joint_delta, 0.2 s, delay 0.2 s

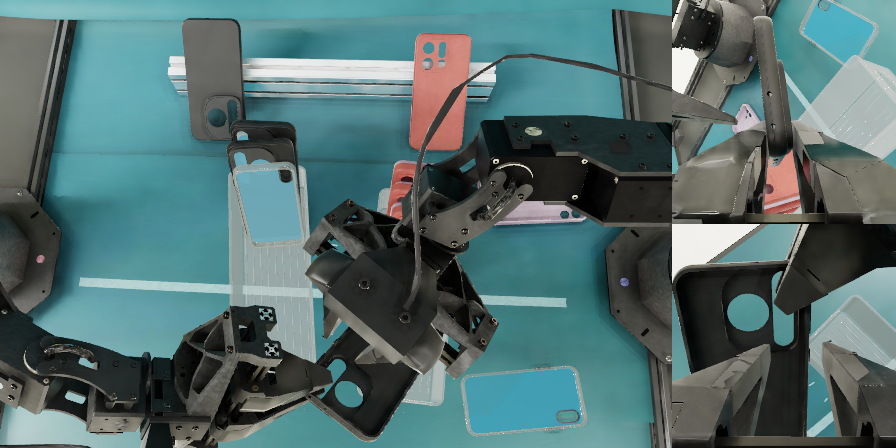R joints 1 -4 6 35 62 -61, -110 -32 280, -50 44 -75, 63 78 4, 28. L joints -27 -6 20 53 30 -3, -149 1 267, 0 -86 -51, -49 44 -75, 10. Camera -158 -31 790, 28 3 -96, 4 -100 -2

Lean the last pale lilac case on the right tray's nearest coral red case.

R515366634411425685501 L541447545398484479490
